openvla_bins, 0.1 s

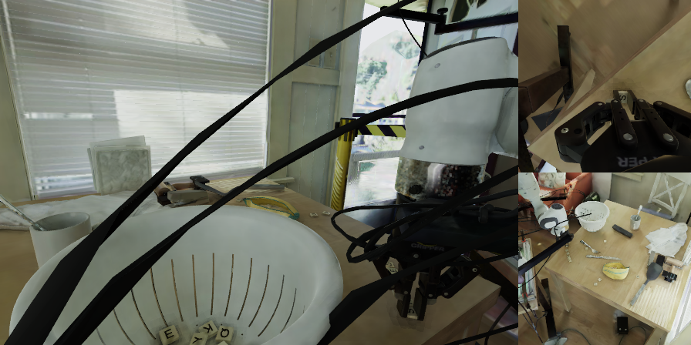R 217 193 360, -2 97 23, -98 -7 21, 17. Camera 291, 2 -97 -23

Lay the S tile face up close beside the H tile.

128 129 129 128 128 128 1
